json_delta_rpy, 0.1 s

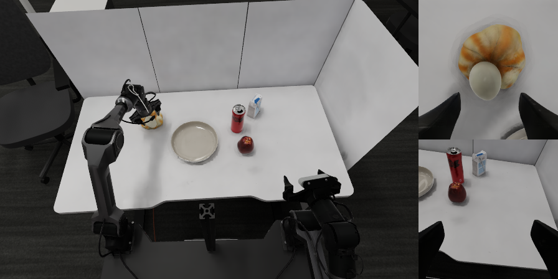R 109 -301 240, 88 7 -48, 12 -99 8, 100. L 476 249 84, 20 -2 -98, 57 -81 14, 67. Camera -185 -24 953, 53 1 -85, -2 -100 -3

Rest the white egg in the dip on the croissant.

{"left": {"position": {"x": 0.8, "y": 1.4, "z": -2.1}, "rotation": {"roll": -0.4, "pitch": -0.1, "yaw": 1.9}}}
